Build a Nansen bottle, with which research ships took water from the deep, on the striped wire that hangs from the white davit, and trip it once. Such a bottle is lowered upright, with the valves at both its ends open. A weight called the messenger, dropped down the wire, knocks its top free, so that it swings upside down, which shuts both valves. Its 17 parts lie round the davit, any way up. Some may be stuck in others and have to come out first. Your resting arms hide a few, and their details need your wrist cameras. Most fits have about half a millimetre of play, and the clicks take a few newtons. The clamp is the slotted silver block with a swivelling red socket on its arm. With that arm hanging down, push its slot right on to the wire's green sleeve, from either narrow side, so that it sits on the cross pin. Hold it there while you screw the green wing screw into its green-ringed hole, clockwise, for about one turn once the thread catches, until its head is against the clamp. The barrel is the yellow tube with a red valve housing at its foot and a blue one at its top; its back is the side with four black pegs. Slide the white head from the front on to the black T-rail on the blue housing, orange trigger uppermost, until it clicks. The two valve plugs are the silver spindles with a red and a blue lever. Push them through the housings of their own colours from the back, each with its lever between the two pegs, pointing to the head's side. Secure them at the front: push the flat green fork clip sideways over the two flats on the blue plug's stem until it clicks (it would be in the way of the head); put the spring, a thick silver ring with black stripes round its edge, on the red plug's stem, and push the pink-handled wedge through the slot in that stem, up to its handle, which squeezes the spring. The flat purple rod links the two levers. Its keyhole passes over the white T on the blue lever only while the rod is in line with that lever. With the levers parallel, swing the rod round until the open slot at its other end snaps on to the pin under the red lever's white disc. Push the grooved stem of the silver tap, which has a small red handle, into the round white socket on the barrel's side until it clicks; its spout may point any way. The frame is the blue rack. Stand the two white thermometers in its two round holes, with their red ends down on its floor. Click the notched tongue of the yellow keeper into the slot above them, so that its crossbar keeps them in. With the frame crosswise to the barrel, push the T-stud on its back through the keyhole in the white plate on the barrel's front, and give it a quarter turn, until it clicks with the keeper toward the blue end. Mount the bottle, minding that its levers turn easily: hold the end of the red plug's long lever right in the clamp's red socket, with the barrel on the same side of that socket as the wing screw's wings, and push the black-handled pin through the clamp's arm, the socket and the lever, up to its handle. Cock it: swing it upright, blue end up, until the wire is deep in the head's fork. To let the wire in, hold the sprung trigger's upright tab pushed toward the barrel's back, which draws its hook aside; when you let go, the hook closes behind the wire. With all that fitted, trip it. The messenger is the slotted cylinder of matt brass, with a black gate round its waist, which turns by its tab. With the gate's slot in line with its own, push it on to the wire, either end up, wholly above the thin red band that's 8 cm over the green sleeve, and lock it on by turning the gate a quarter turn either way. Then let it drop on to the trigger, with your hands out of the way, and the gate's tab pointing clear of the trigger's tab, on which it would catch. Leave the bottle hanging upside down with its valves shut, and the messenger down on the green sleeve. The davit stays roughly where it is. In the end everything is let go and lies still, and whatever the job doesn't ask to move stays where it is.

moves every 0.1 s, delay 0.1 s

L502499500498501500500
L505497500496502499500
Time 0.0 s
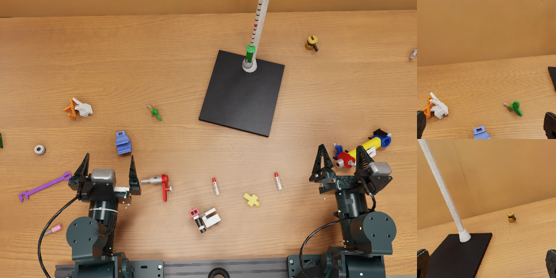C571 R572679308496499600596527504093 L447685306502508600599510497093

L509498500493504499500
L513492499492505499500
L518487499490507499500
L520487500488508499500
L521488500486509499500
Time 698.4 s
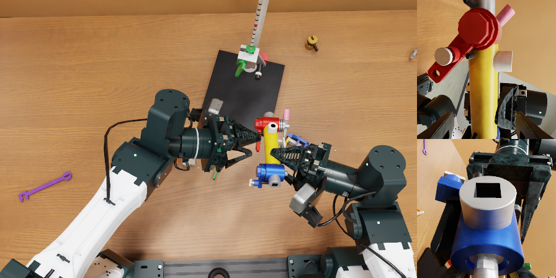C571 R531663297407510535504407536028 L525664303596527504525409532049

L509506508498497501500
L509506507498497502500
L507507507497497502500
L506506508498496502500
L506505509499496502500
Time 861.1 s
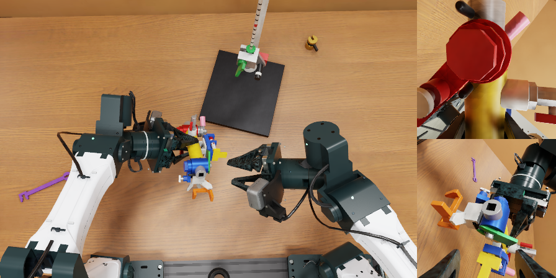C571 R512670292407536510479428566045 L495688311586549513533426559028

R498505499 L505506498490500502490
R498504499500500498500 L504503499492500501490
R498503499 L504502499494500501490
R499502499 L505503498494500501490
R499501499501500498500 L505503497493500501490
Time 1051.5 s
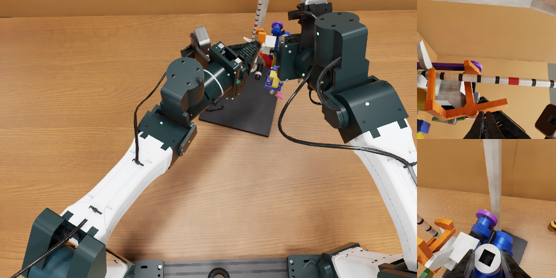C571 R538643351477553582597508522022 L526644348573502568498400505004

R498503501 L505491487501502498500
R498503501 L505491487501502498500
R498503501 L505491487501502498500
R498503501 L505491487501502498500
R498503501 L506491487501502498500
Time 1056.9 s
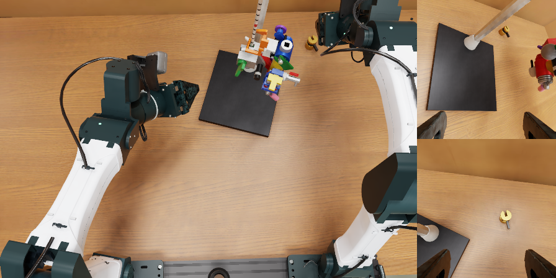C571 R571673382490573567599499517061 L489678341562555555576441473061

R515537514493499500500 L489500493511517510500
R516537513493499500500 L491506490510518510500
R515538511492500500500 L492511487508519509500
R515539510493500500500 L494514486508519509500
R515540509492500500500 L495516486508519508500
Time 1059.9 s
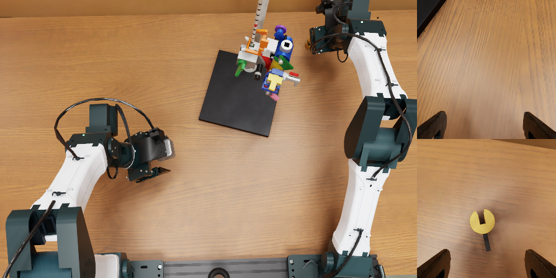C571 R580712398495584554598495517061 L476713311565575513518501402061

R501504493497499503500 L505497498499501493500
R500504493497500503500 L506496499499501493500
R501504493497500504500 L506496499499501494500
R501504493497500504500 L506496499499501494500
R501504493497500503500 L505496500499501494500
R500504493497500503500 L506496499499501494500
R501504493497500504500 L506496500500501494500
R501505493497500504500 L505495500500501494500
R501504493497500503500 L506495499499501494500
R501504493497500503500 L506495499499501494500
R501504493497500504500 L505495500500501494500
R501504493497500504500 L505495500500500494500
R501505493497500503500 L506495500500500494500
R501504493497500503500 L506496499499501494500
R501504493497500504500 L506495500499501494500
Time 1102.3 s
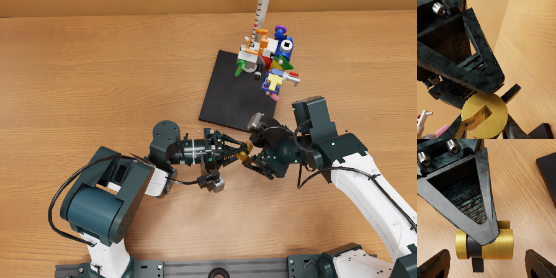C571 R525697310432571516546525585061 L524696312600506505495597476028

R499491502503499502500
R499491502503499502500
R499491502503499502500
R499491502502499502500
R499491502502499502500
R499491502502499502500
R499492502502499502500
R499492501502500502500
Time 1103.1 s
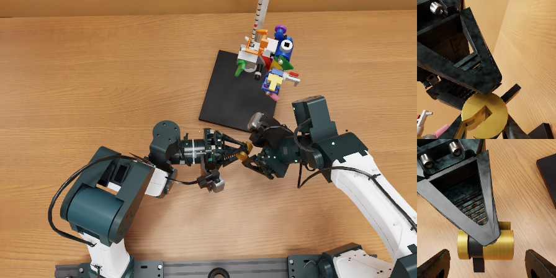C571 R524696310432571516545524586061 L524696312600506505495597476028

R499493502502500502500
R499493502
R499493501
R499493501
R499493501
R499493501
R499493501
R499494501
R499495502
R500497502
R500498502
R500498502
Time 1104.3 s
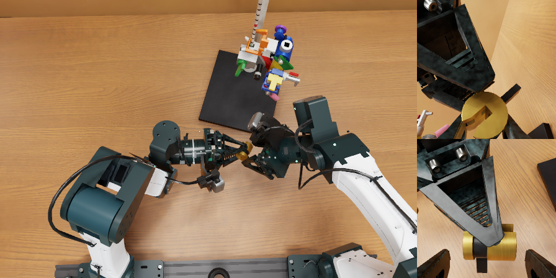C571 R524695310431570516544524586061 L524696312600506505495597476028

R500498502501500500460
R500498502501500500460
R500498502501500500460
R500497502501500501464
R500497502501500501464
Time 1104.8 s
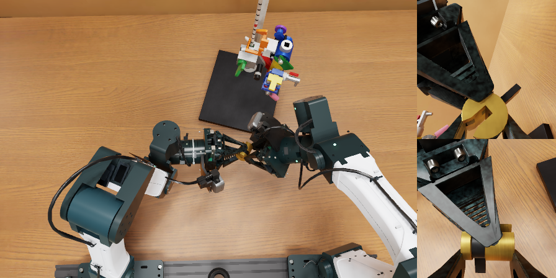C571 R524695310431570516545524586037 L524696312600506505495597476028

R500498501501500501464
R500498501
R500498501
R500498501
R500498501
R500498501
R500498501
R500498501
R500498501
R500498501
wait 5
L499501500500500500524
L499501500500500500524
L499501500500500500519
R499504497
R499505497498500498490
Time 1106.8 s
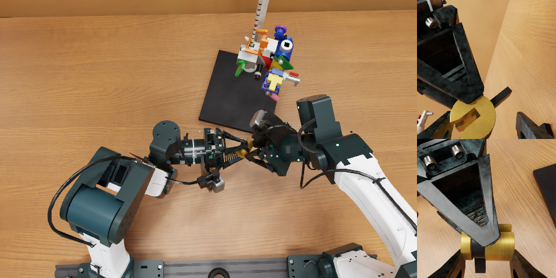C571 R524693311429568518544523587037 L524696312600506505495597476050

R499505498498500498490
R499505498 L496502503499499500500
R499505498498499498490 L493503506498498501500
R500505498498499498490 L491502508499499500500
R499505498 L490500509
R499505498498500498490 L488498510502500500500
R499505498498500498490 L488496511503501499500
R499505498498500498490 L485495511504501499500
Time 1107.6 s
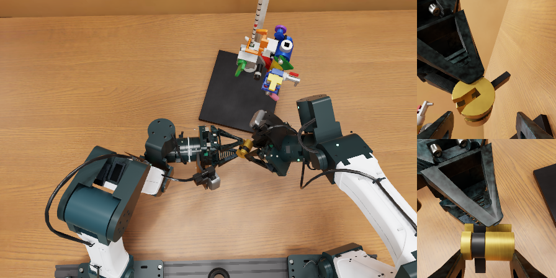C571 R524693311429568518544523587037 L520696314600507507496597474050

R499505498498499498490 L484496509504502499500
R499505498 L484496507503502500500
R500505498 L484495505503502500500
R499499501499501498490 L483493500503502500500
R498493503500501498490 L482493496502502500500
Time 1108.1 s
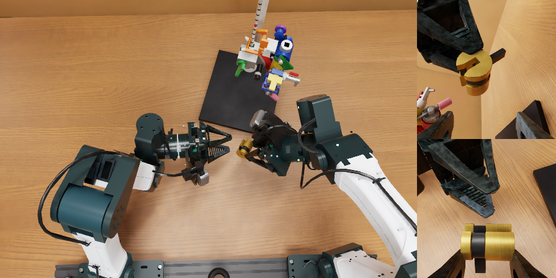C571 R524693311429568518544523587037 L514697317599507508495596473050

R497489501 L482493494502503500500
R496488498500502497490 L482494493502503500500
R494485496499505498490 L484486499505502499500
R493481496498508498490 L485479505508502498500
R491476501498513500490 L487475512508498500500
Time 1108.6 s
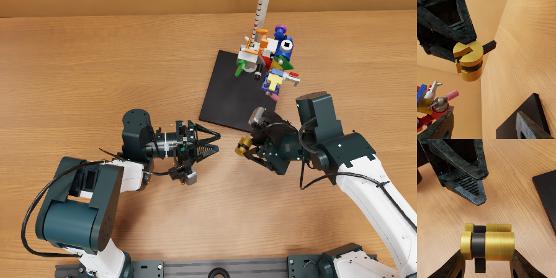C571 R523687310429568521546522586037 L507693316599507508495596472050

R491473506498517501490 L489473518508495501500
R491471509497521503490 L496461523512492502460
R492469512495524505490 L500456528512489503460
R494472510495524506490 L501453530511487503471
R496476510495522506490 L501453531511485503489
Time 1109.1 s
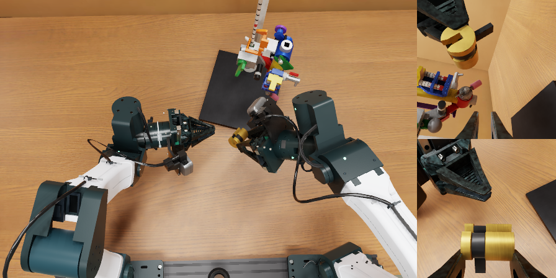C571 R519675312430563534561528574037 L505681323598509517495597477000

R497478508495521506490 L500454529509484503500
R499485508496516504490 L501466522507488502500
R499484507497515504490 L499464520507488501500
R498481507498515505490 L499461518505487501500
R497476507498516507490 L498452518507486501500
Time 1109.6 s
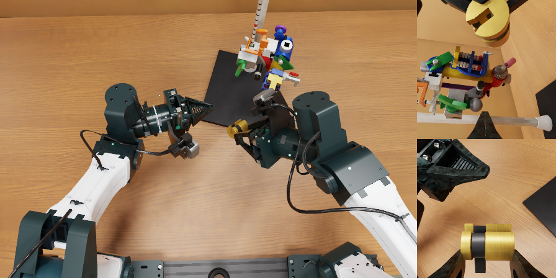C571 R518668313433560543571537560037 L505669329594511532494598482000

R498480506499513506490 L499458515508489500500
R498476506498516508490 L495450514508486499500
R497472506497518510490 L493443513506483499500
R497468508498519512490 L490434509508481499500
R499469509498519513490 L489433506510482498500
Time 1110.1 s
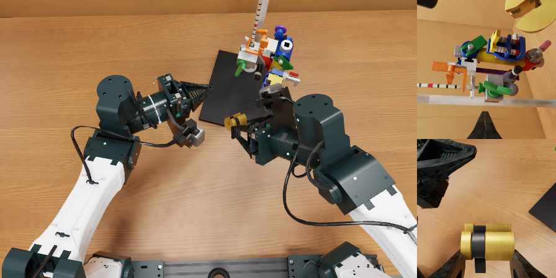C571 R516659314432553551573548548037 L503650332588509548496599489000

R500475510497518512490 L488444505508484498500
R498480515495518513490 L488451504506485498500
R496481521494519515490 L487453501506485498500
R497480526494520517490 L489458499506487497500
R498481529493521518490 L490464499505490498500
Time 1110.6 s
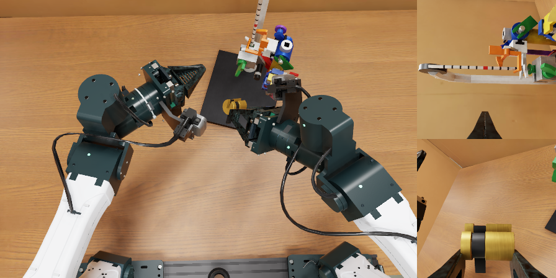C571 R514648318433540562569564533037 L499632331578503562499600497000

R500483531492520519490 L494477502503493498500
R501482532493520520490 L496485503502495499500
R501482531493519521490 L498489503502497499500
R501482529493518522490 L499489501502498499500
R502482528493517522490 L500489501
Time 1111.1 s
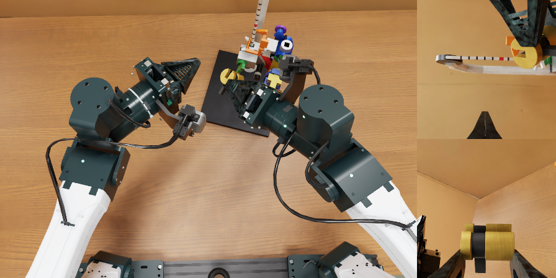C571 R512640327435526572553583518037 L497630332575502566500600497000

R502482528493516523490 L500489501
R503482528493515523490 L500489501
R504482528493514524490 L500489501
R505483527493514524490 L500489500
R507483527493513524490 L500490500
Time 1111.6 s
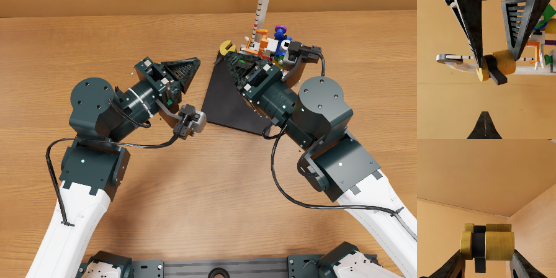C571 R511631334438509578526596509037 L497629332575501566500600498000

R509486527493512521490 L499493500
R510490526494511518490 L499495500
R509494521496509513490 L500495500
R508497519496507510490 L500495500
R508498519497506507490 L500495500
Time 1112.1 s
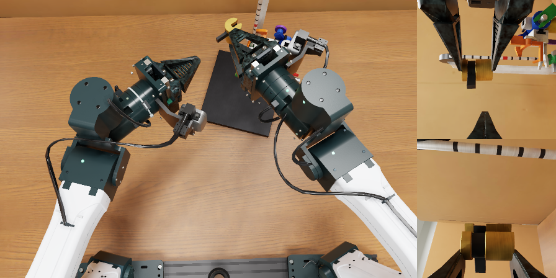C571 R512627340442500581505600503037 L497628332575501566500600498000

R507499518498505506490 L500494500
R506499516499505504490 L500495500
R506500515499505502490 L499496500
R507500515499505501490 L500497500
R507500514499505501490 L500497500
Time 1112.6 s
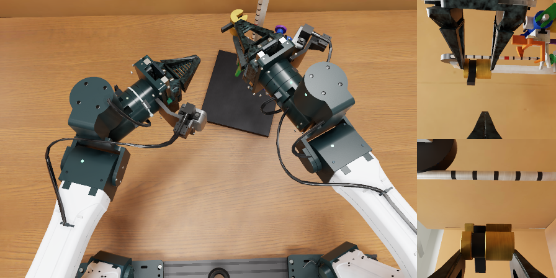C571 R514626344444499583501600502037 L497628332575501566500600499000

R506500513499504501490 L500497500
R505501511499504501490 L500497500
R503502510499504500490 L500497500
R502502509500504500490 L500497500
R502502509500504500490
